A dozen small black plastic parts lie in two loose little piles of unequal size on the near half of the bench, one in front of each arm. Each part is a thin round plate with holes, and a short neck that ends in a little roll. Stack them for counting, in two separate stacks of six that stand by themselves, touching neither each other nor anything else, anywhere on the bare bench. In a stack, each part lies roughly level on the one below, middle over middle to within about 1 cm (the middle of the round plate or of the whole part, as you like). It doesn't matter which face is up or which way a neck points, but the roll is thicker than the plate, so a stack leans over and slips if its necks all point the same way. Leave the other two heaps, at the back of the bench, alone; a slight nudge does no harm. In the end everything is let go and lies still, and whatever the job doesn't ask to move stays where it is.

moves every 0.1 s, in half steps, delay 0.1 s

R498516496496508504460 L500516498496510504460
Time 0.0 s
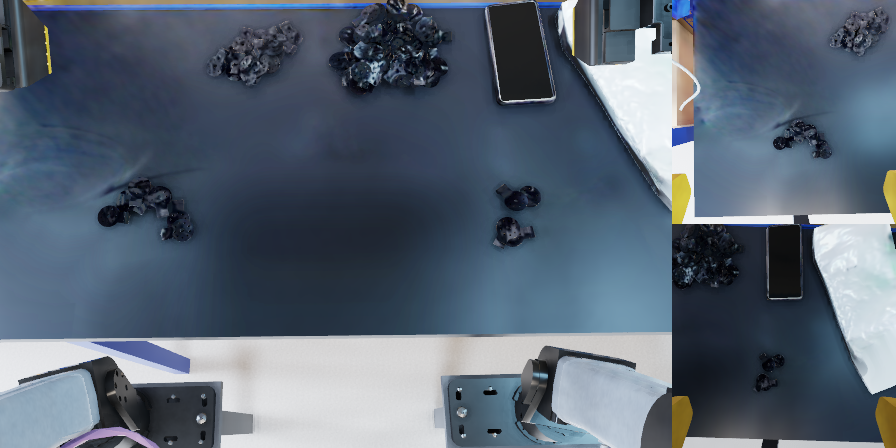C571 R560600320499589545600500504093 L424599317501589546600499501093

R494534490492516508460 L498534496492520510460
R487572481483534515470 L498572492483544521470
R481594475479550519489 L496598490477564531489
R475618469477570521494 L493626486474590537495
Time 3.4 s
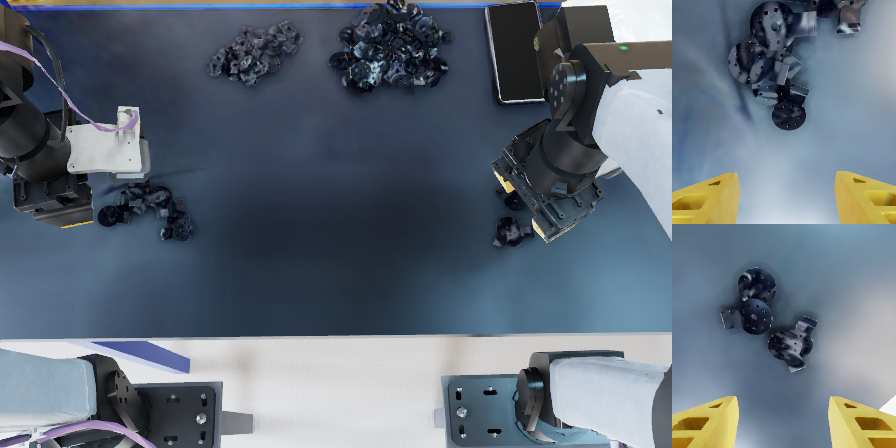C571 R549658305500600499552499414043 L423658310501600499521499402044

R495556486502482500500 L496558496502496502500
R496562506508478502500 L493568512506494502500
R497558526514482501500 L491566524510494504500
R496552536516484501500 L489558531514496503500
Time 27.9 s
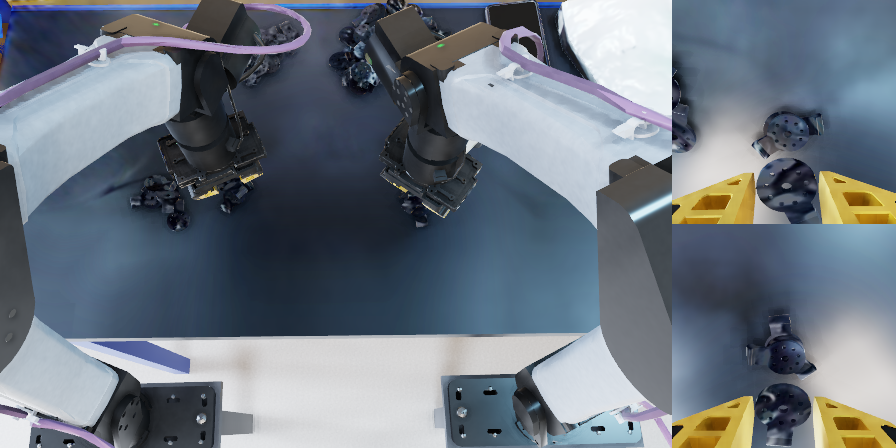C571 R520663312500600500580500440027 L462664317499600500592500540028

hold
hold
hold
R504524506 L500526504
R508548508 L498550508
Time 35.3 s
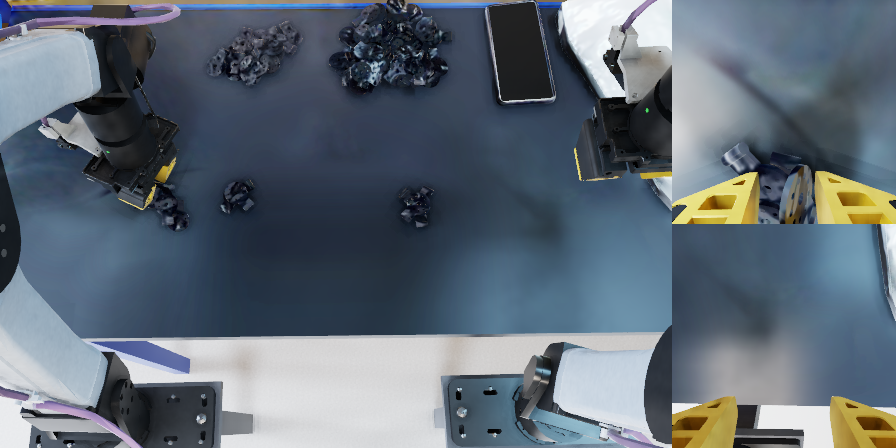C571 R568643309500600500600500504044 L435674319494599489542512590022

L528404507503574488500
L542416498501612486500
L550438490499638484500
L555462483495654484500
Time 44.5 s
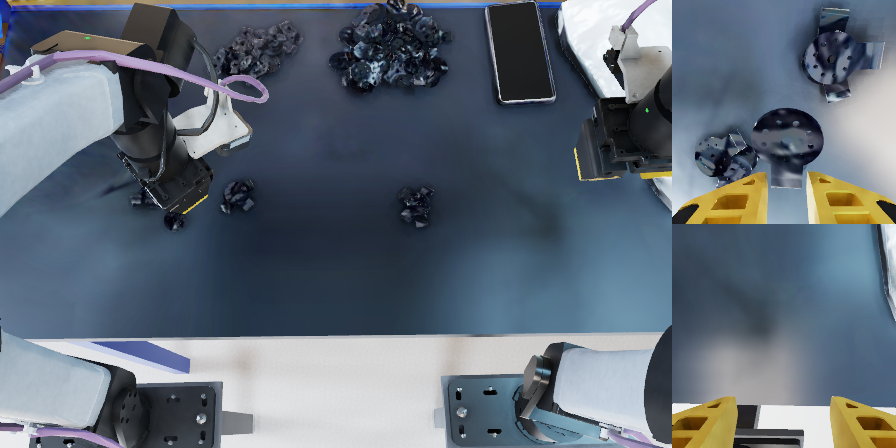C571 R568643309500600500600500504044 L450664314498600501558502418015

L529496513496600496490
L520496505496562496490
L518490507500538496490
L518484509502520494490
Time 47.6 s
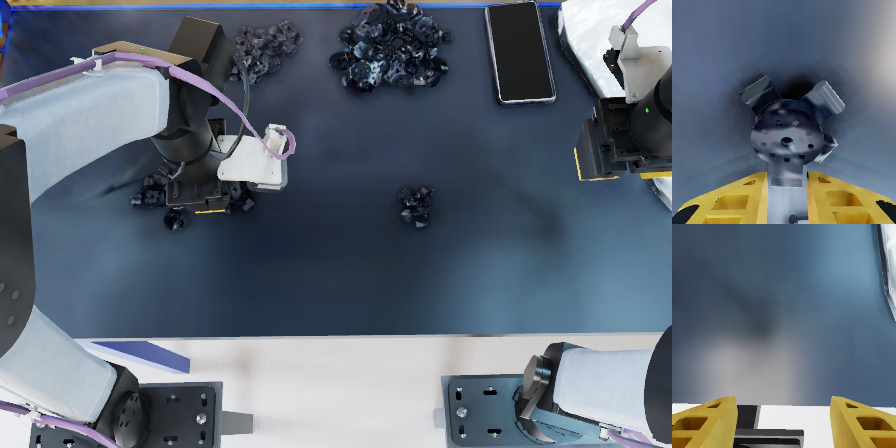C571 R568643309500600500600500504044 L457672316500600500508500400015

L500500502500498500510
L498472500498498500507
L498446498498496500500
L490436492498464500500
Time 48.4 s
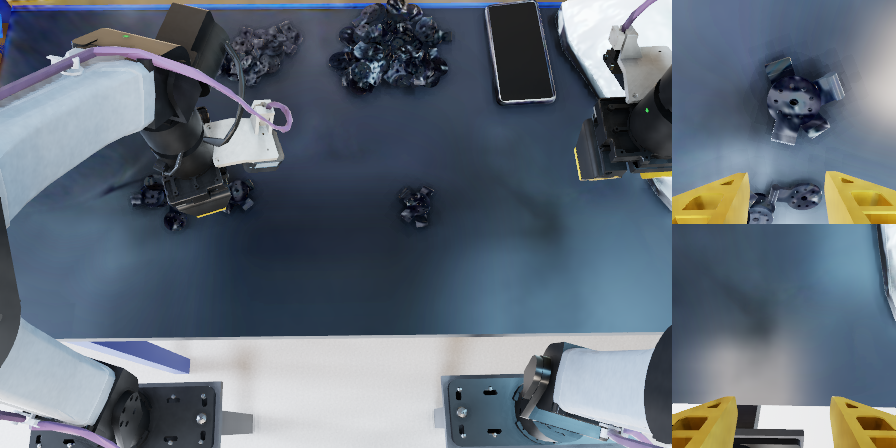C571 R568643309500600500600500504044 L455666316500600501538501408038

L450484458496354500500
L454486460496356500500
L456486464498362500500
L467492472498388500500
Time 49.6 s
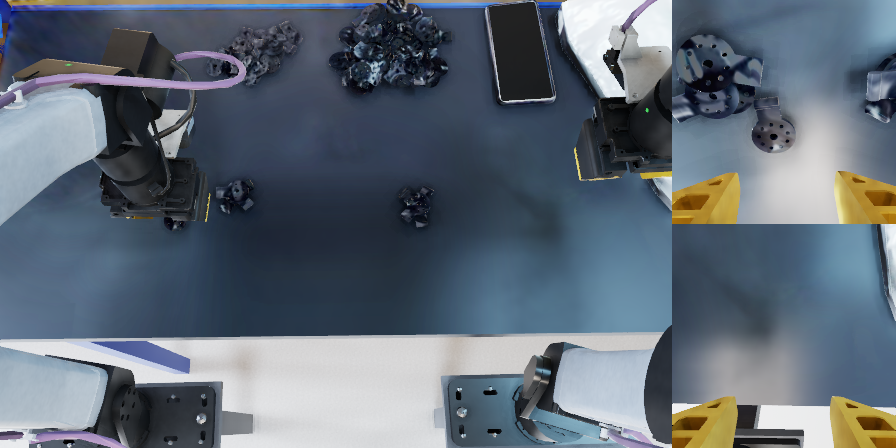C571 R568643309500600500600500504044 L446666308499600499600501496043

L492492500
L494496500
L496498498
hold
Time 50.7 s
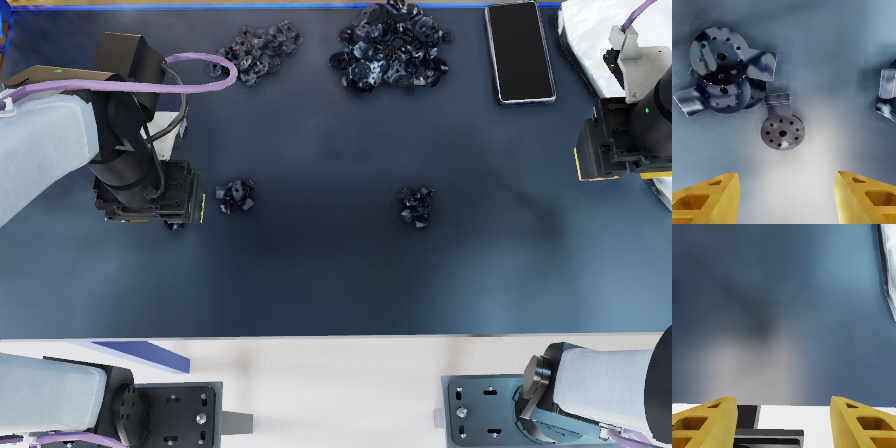C571 R568643309500600500600500504044 L444668306499600498600501499043

L499536514504506500500
L501524514504506500500
L501518512504506500500
L500516508
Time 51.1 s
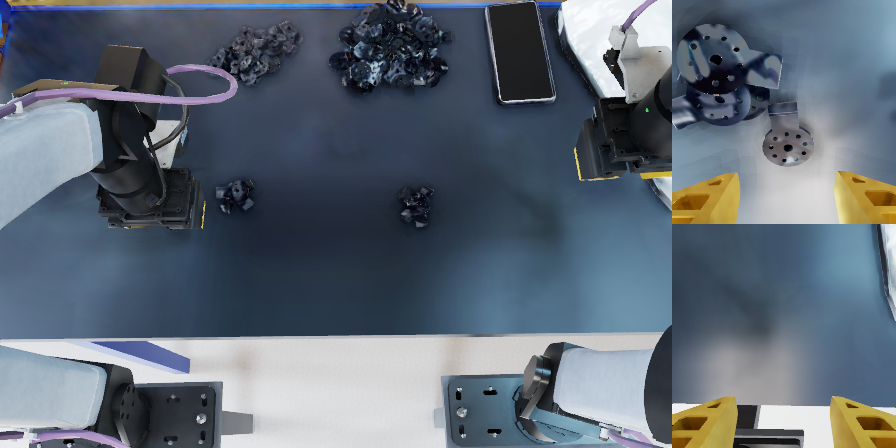C571 R568643309500600500600500504044 L443671307500600499600500498043

L500516506
L500516504
L500514504
L500510504
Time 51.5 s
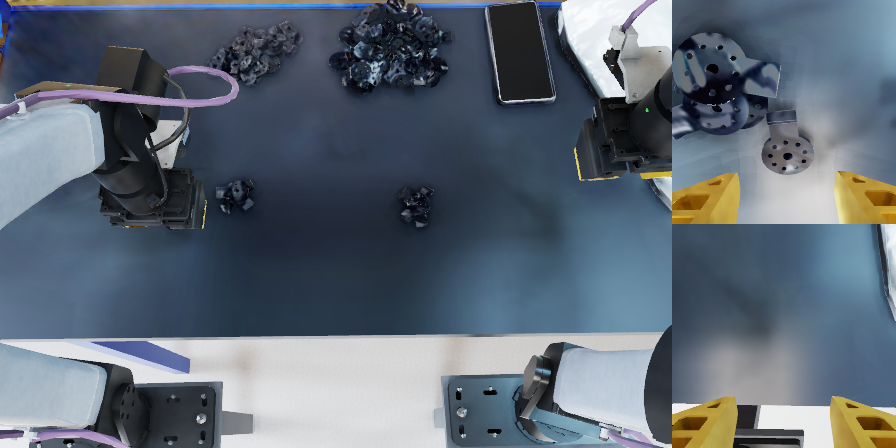C571 R568643309500600500600500504044 L444672307500600500600500496043

L500514504
L500522502
L500524498
L500520500
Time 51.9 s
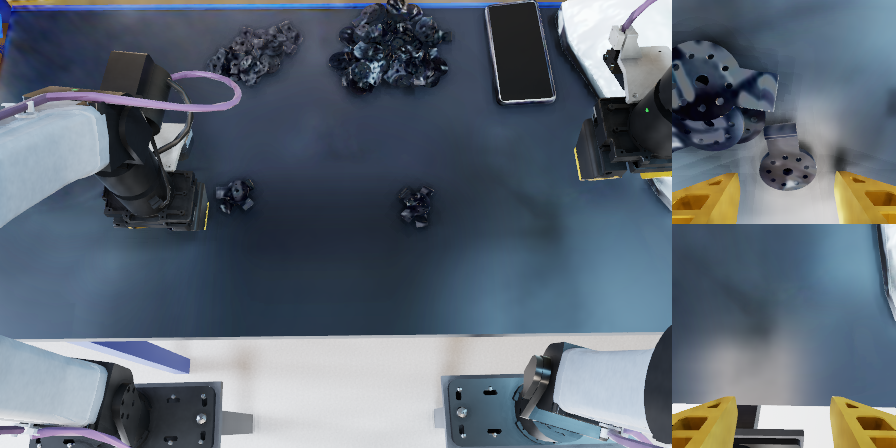C571 R568643309500600500600500504044 L444675308500600500600500496043

L500506504502498500482
L500504500500498500482
L500504498498498500487
L500504498498498500494
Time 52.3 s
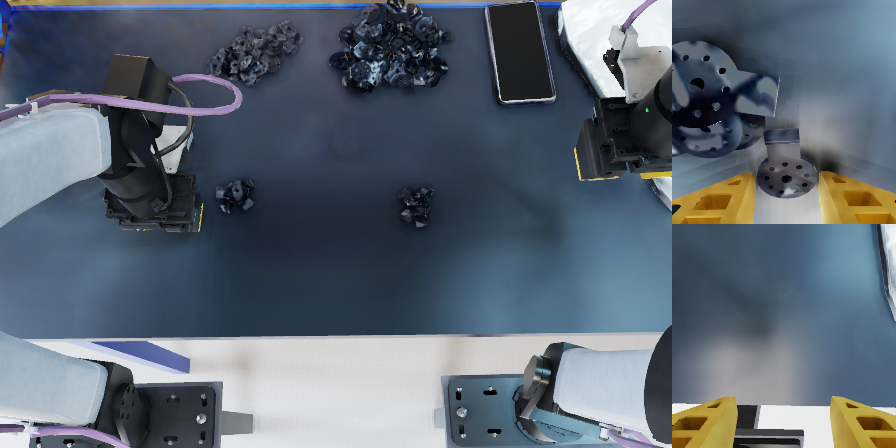C571 R568643309500600500600500503044 L443675308499600500600501496027

L500504498498498500495
L500504498498498500495
L500504498498498500505
L502474500
L504444500498500500500
L533420511500516500500
L561400521502530500500
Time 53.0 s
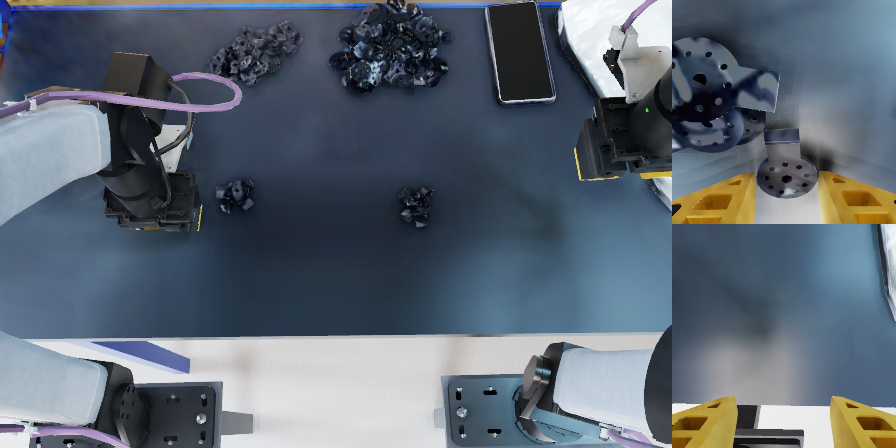C571 R568643309500600500600500503044 L444674308499600499600501496027

L587418524502544500500
L599444519500552500500
L574470505496542500500
L552486498492532502500
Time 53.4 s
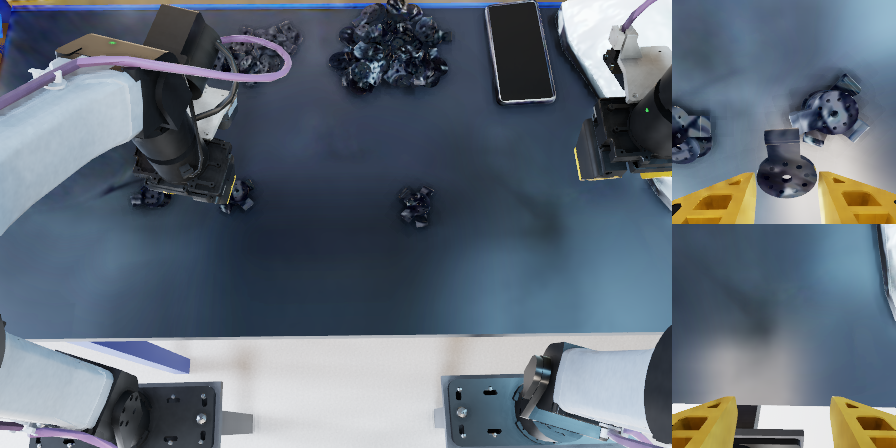C571 R568643309500600500600500503044 L459664315500600503596501472027

L526486495494518502500
L516480497496512500500
L512480497498508500500
L510480496498506500500
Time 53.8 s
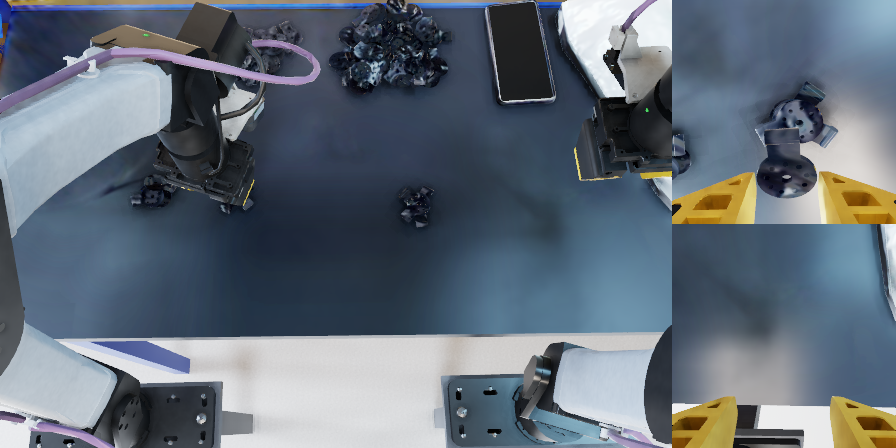C571 R568643309500600500600500503044 L460665315500600501594501467027

L510482496498506500500
L510482496498506500500
L508484496
L504490496
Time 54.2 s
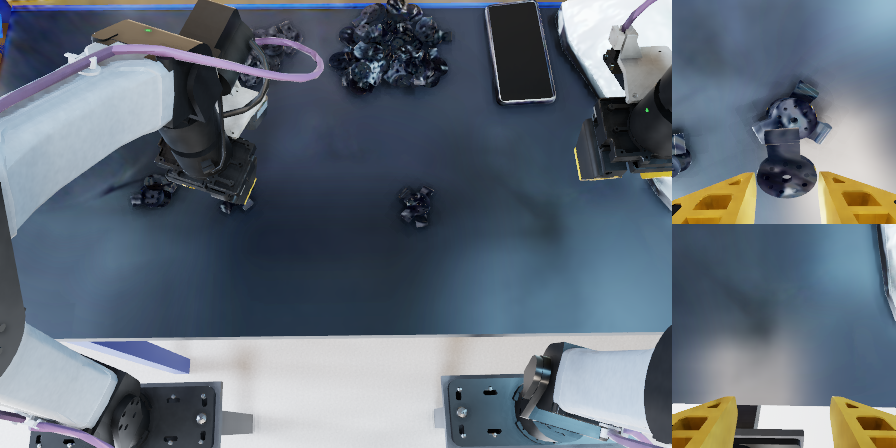C571 R568643309500600500600500503044 L462663315499600500594501465027

L502494496
L502494498
L502496502
L502496502
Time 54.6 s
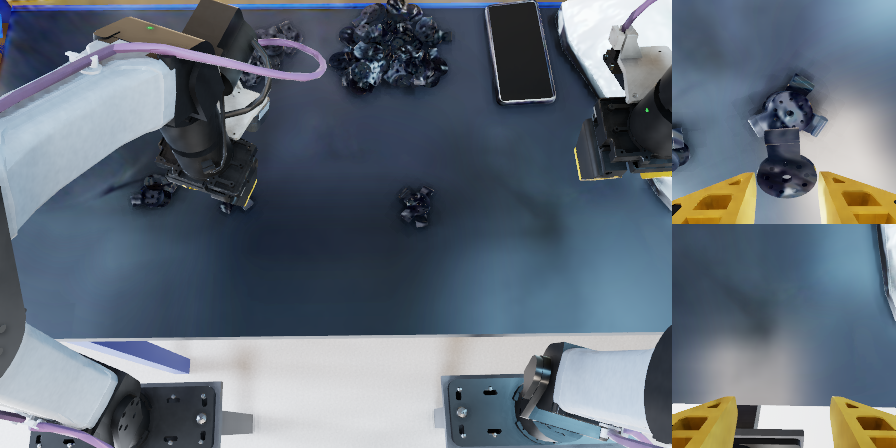C571 R568643309500600500600500503044 L461663314499600499593501465027

L502496504
L502496504
L502496504
L500496502
L500498502
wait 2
L504522510
L509548518
L509556518
L505564512
L502554500
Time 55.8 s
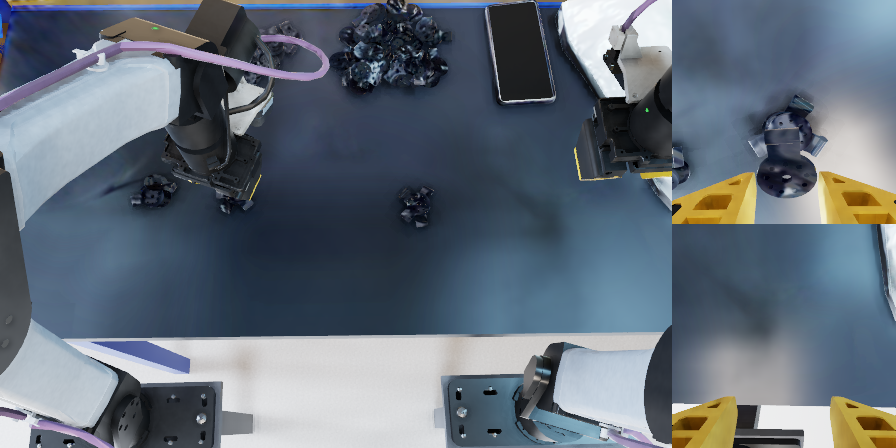C571 R568643309500600500600500503044 L463666317500600501593501464027

L500542496
L500534494
L498532492
L498532490
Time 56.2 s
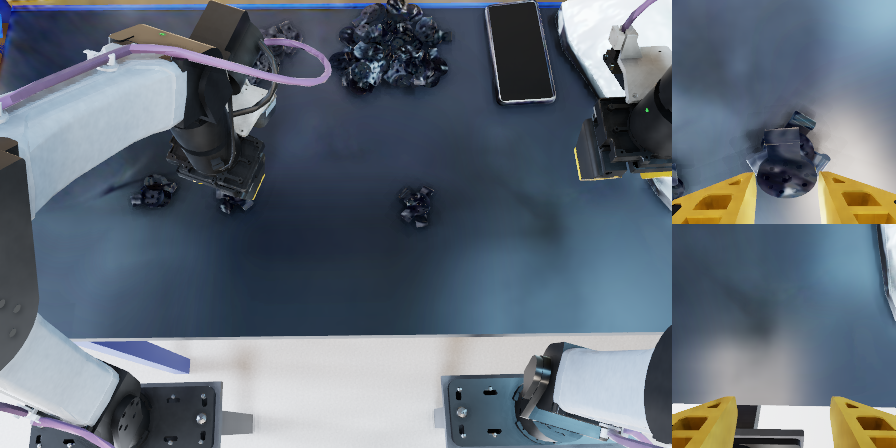C571 R568643309500600500600500503044 L463667318500600503593501464027

L495532488494500502500
L497526488
L498514494
L500504502500500500514
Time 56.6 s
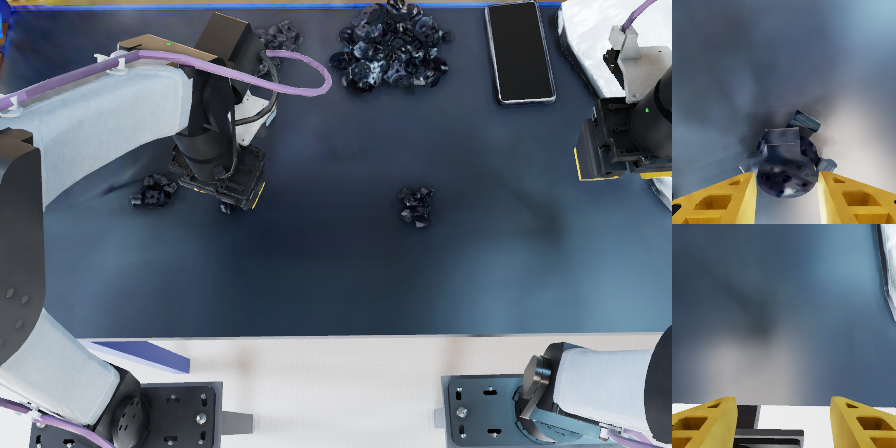C571 R568643309500600500600500503044 L463671316499600500593501464027

L500498502502500500510
L498472500500502500505
L496446498
L462438496500526500500
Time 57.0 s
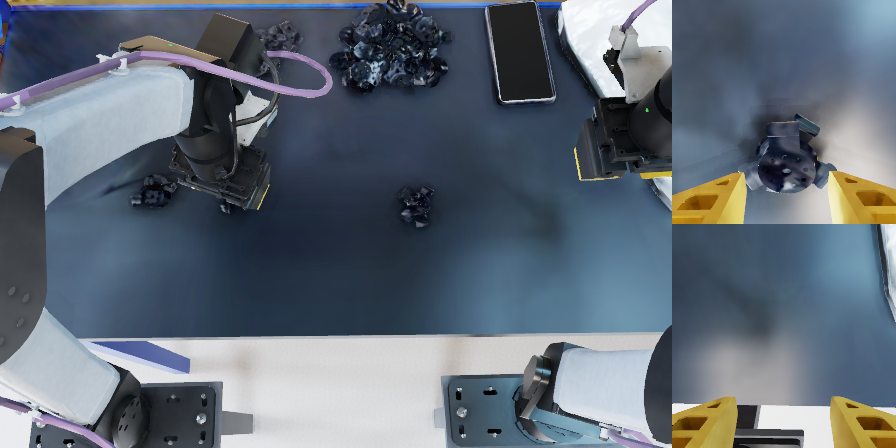C571 R568643309500600500600500503044 L463670316499600499593501464037

L428434497502550500500
L388446493502576500495
L363460488500592500495
L365478478498604502500
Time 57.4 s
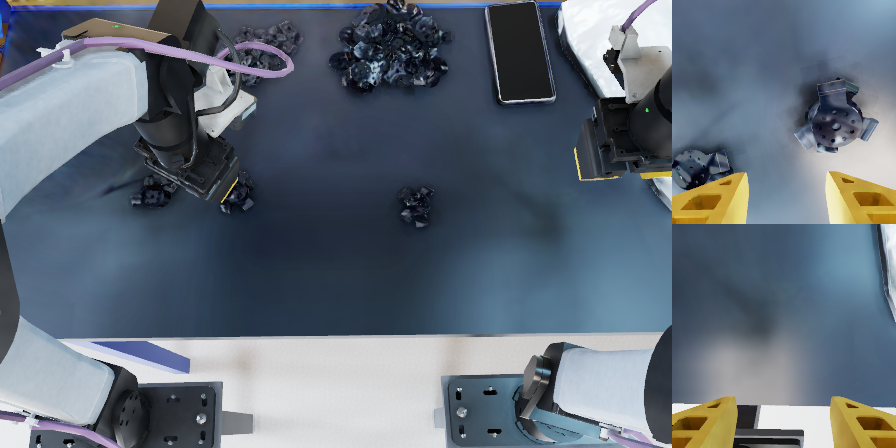C571 R568643309500600500600500503044 L449664318500600503581502442032

L375486472496608502500
L407496476496594502500
L433506481498576500500
L467504483498552500500
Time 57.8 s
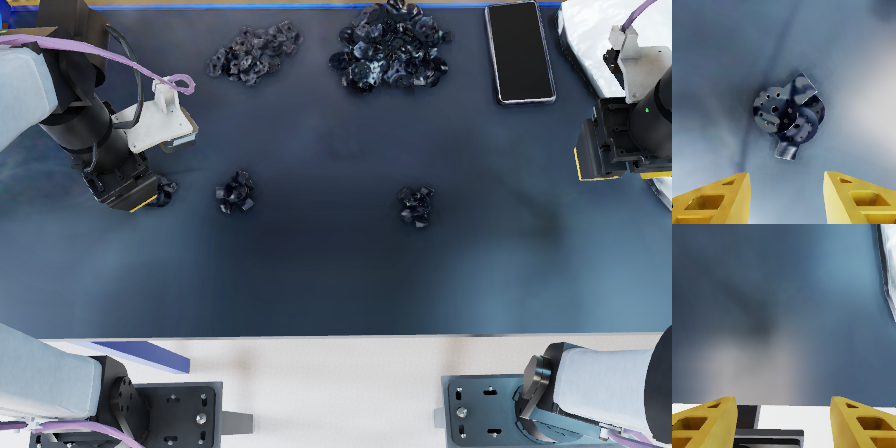C571 R568643309500600500600500503044 L433665316500600500554500416032

L484500491500530500500
L492494498502516500500
L492494498502508500500
L492494496
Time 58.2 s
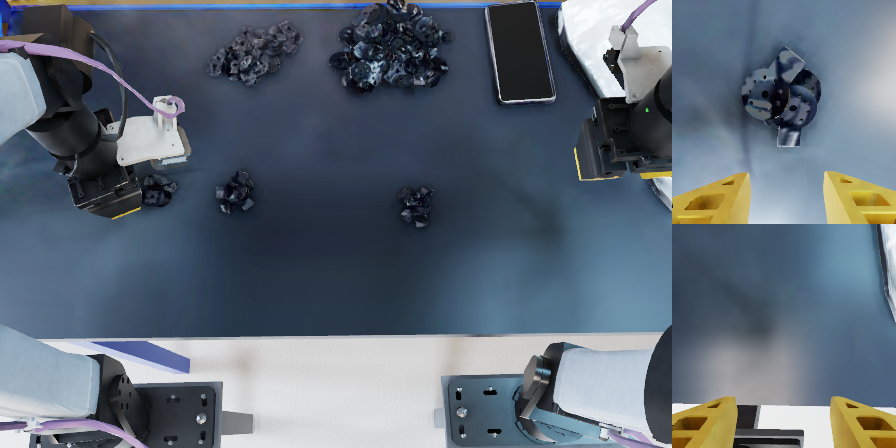C571 R568643309500600500600500503044 L430666315500600500539500408032

L492494496
L494494494
L496494496
L498494496
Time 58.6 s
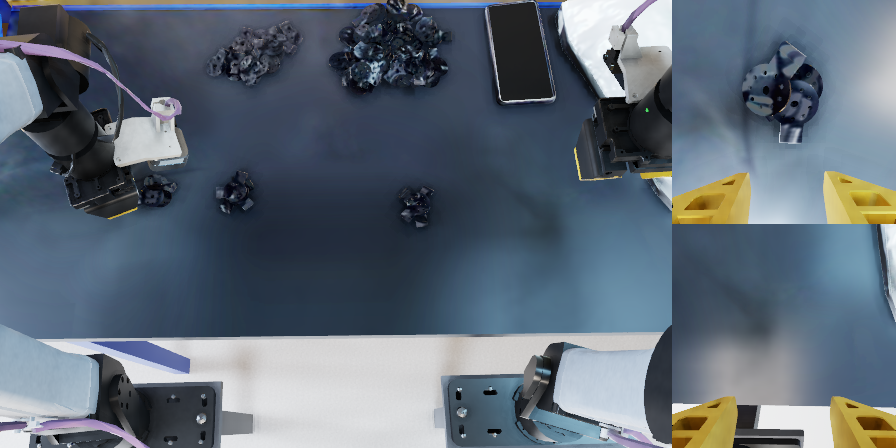C571 R568643309500600500600500503044 L430666315500600499538500407032

L500492498
L500494498
L502496496
L502498496
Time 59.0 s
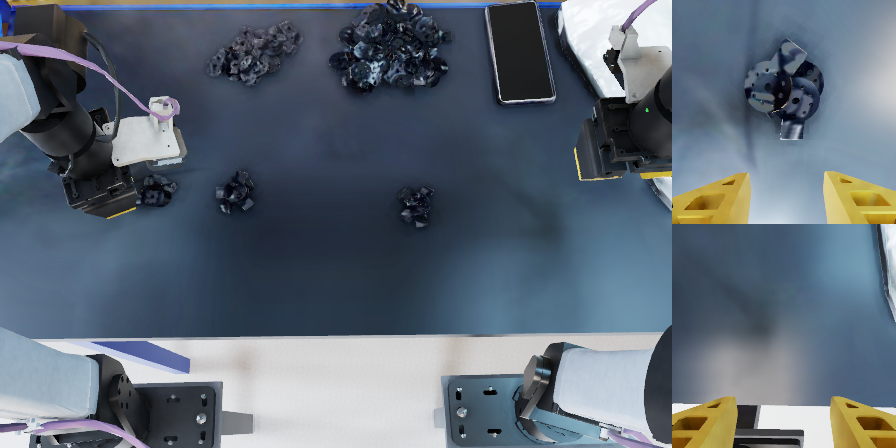C571 R568643309500600500600500503044 L429665315500600501538501407032

L502500496
L502500496
L502500496
L502500496
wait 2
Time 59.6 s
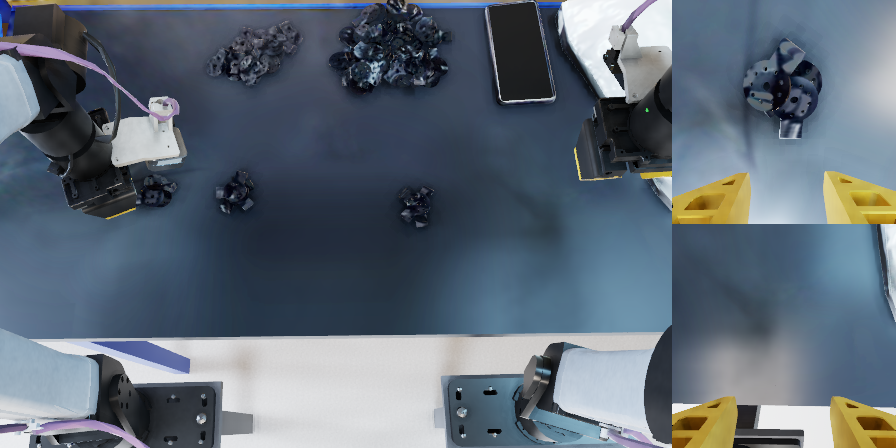C571 R568643309500600500600500503044 L429665315500600500538500407032

hold
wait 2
L500520500
L502538500
L502544502
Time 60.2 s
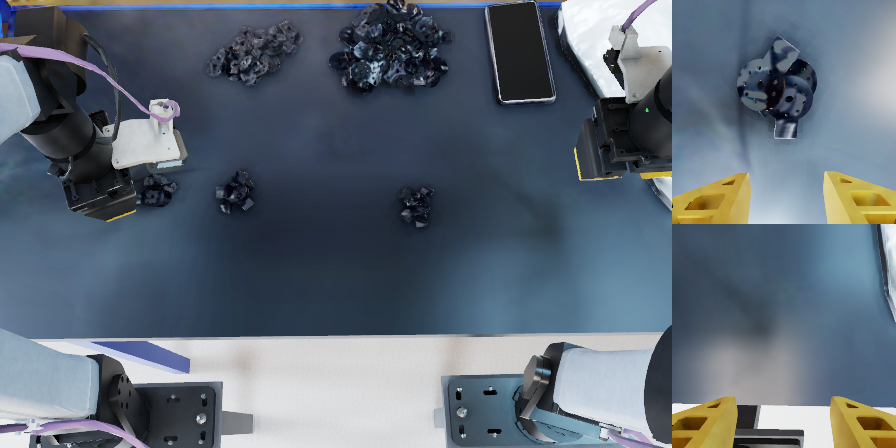C571 R568643309500600500600500503044 L430666313500600499538499407032

L501540514
L499530520
L499524520
L499520518
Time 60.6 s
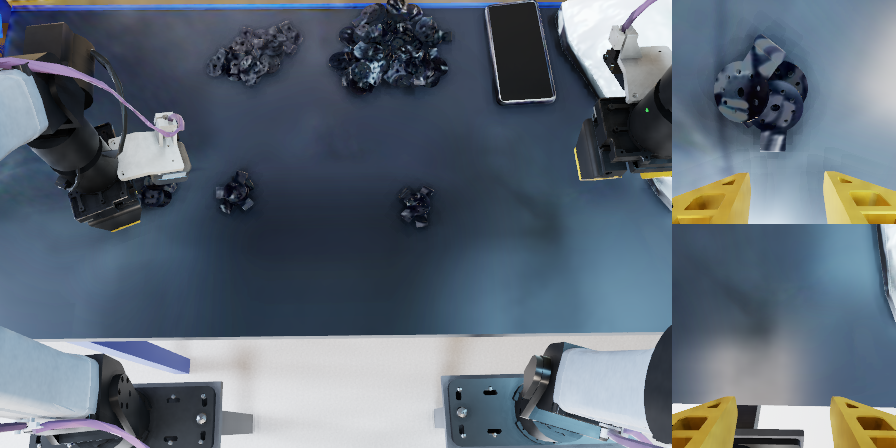C571 R568643309500600500600500503044 L430670312500600499538499407032

L501518514
L501518512
L501518512
L500514510
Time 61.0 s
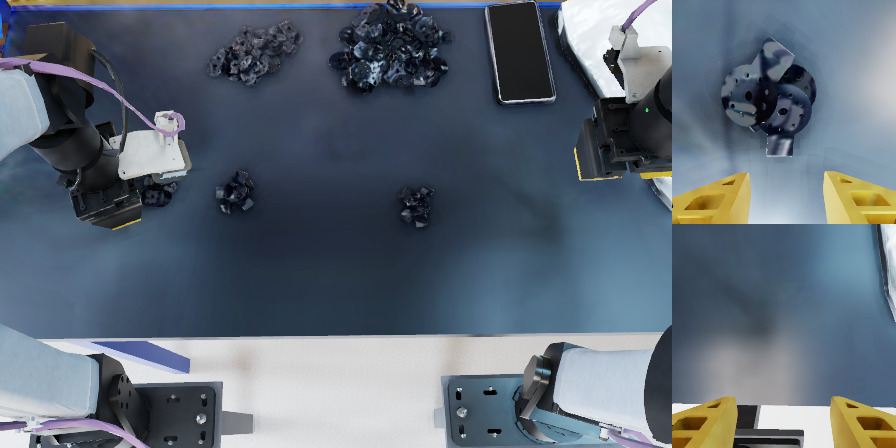C571 R568643309500600500600500503044 L430670313500600500538500407032

L500508506
L500512504
L500520502
L502522500
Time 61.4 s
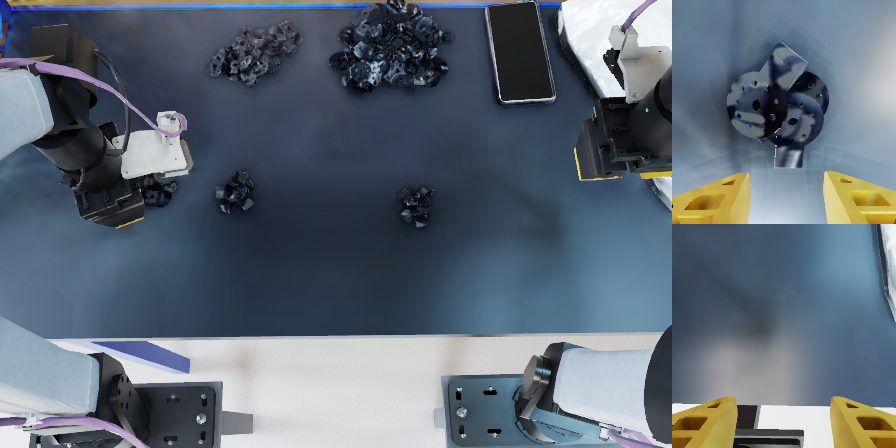C571 R568643309500600500600500503044 L429672314500600500538500407032

L502520502
L500514504
L500514504
L500508500500500500479
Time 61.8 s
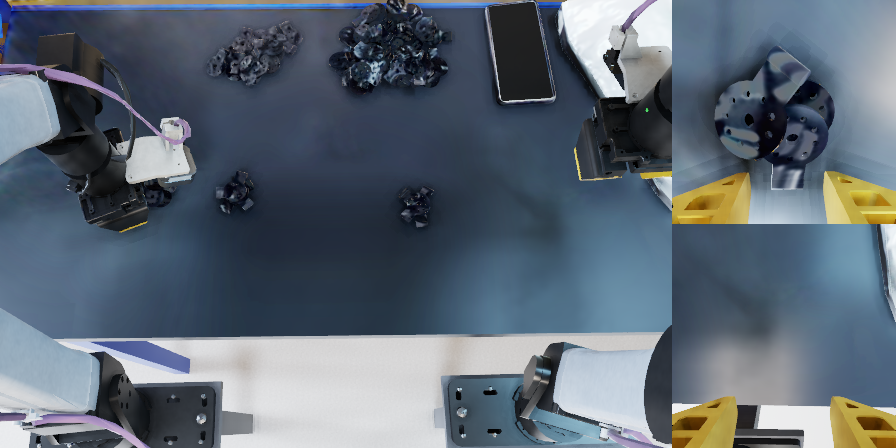C571 R568643309500600500600500503044 L429675314500600500538500407032

L500504500500500500479
L502504498498500500487
L502504498498500500494
L502504498498500500495
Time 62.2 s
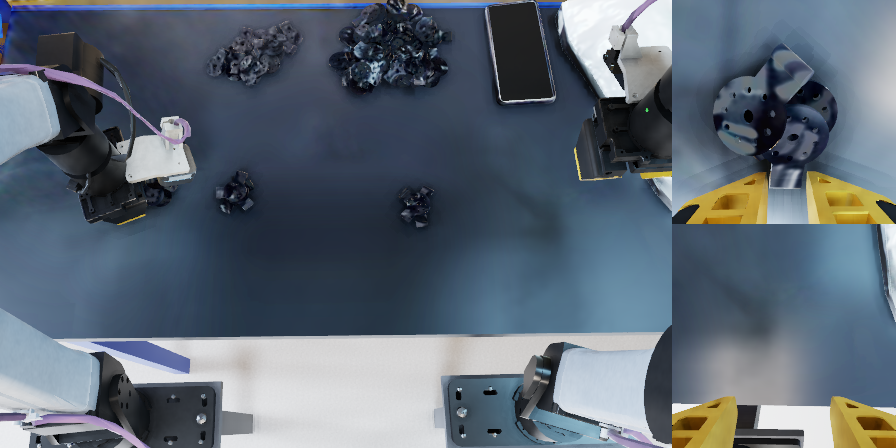C571 R568643309500600500600500503044 L429675314500600501538501407015

L500504498498500500495
L500504498
L491494480
L480484463
L486464463
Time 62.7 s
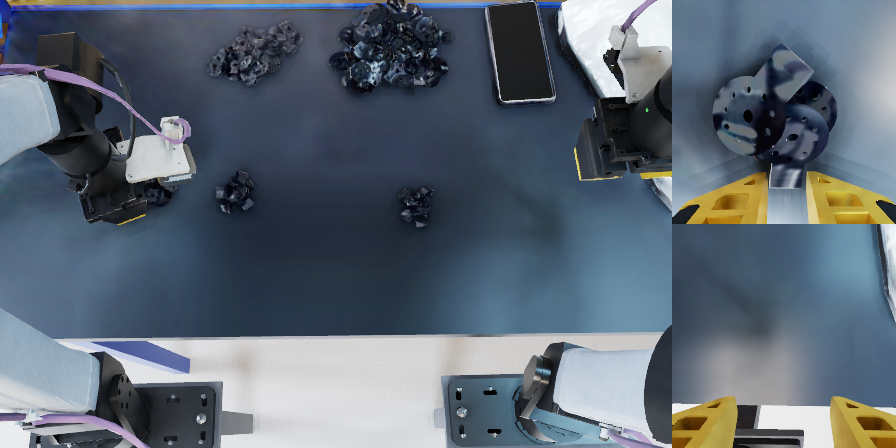C571 R568643309500600500600500503044 L429675314500600501538501408015

L490446466498498500490
L531424479498480500490
L565408485500458500490
L602420493502434502490
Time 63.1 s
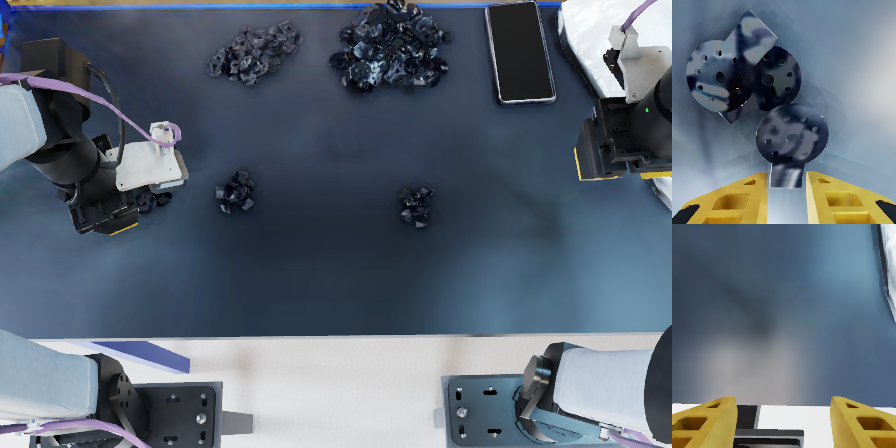C571 R568643309500600500600500503044 L430671310500600499543499410015

L622442492502414500504
L618464487498402500500
L610472487498398500490
L582470496500412500490
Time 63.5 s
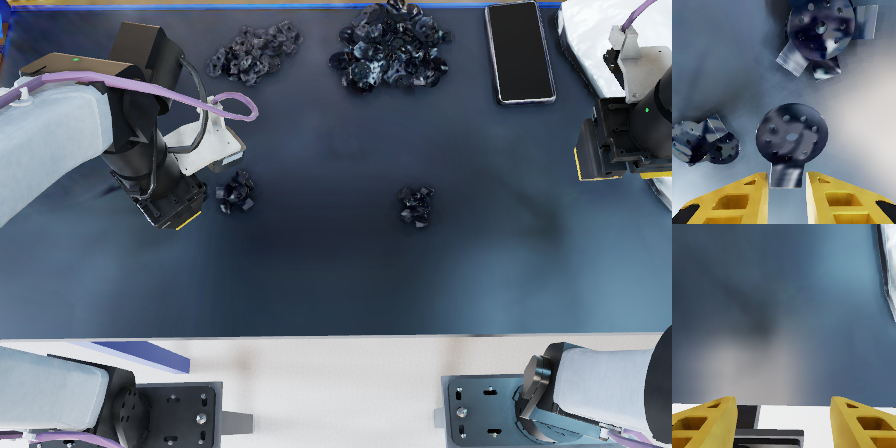C571 R568643309500600500600500503044 L452665309500600500573500432015

L558474501500428500504
L528478501500450500500
L510478502500470500500
L504480502500484500490
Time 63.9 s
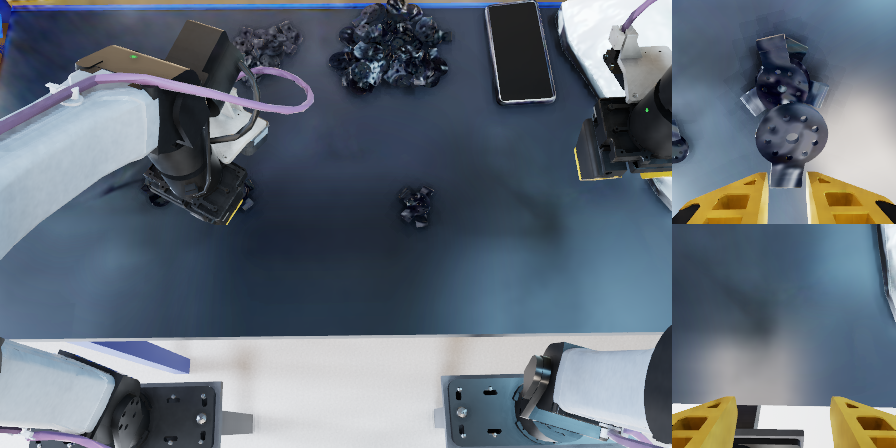C571 R568643309500600500600500503044 L459664309500600500588500453015

L504480502500492500490
L504480504502496500504
L504480504
L504482502
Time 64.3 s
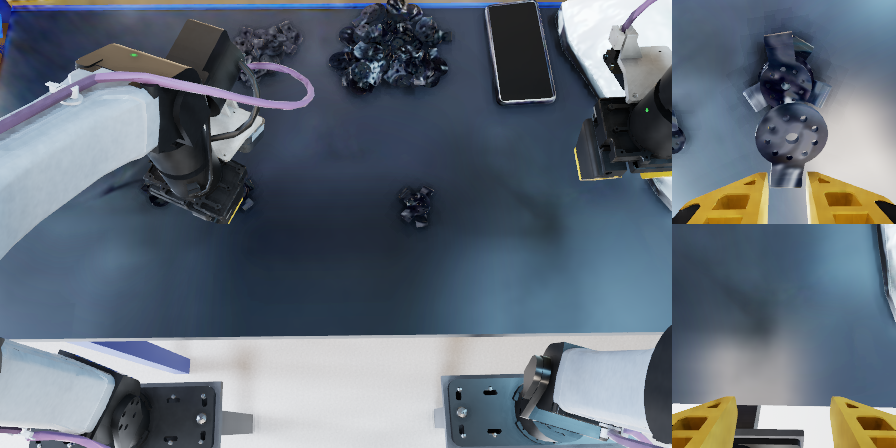C571 R568643309500600500600500503044 L459663309499600500591500458015

L502488500500502500490
L500492500
L500494500502500500504
L500496500
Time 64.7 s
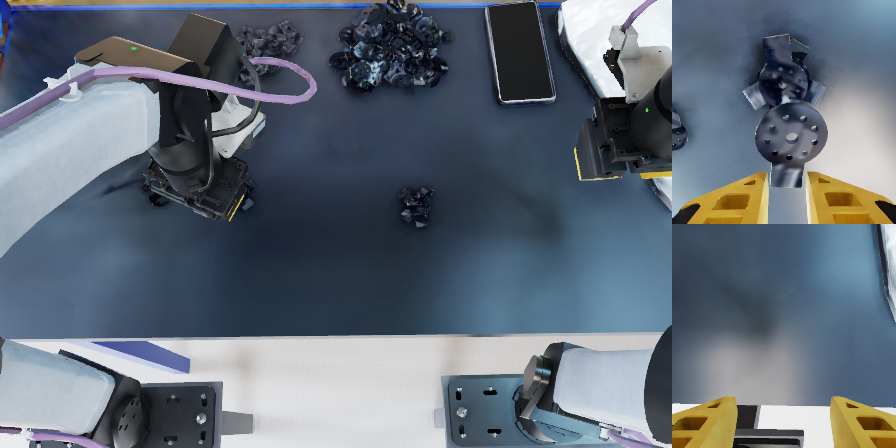C571 R568643309500600500600500503044 L459662309499600499591500458014

hold
hold
hold
hold
L500498500502500500490
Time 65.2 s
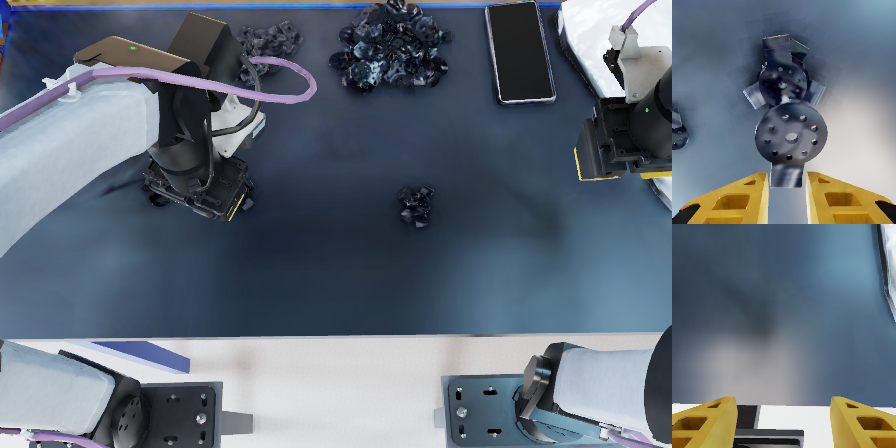C571 R568643309500600500600500503044 L460661309500600500591500458014

hold
L500502500500500500504
hold
hold
